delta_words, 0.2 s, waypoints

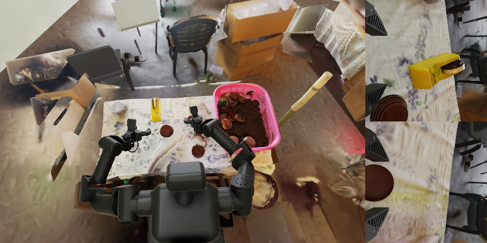R 61 1335 761, -18 74 64, 96 0 27, 80. L -277 1247 626, 13 74 66, 98 -1 -19, 82. Camera 1350, 0 88 48, 100 0 0

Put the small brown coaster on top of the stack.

R left 2 down 1 near 1 tipaway 0 open 1 L left 17 near 4 tipaway 0 open 1
